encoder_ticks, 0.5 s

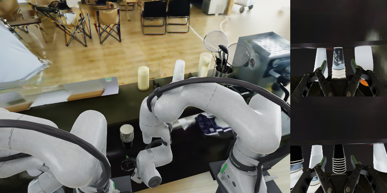R joints 55 78 7 -102 -133 114 -4, 378 107 62, 86 18 -47, -20 98 0, 90. L joints 76 77 -8 -122 -124 116 24, 329 548 67, 87 10 -48, -12 99 -2, 90. Camera -462 205 1209, 76 -15 -63, -18 -98 1
2670,2935,2127,889,532,3340,2007,90,2910,2928,1960,661,633,3368,2318,90

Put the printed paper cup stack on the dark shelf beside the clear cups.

2670,2935,2127,889,532,3340,2007,91,2910,2913,1965,644,640,3358,2323,91
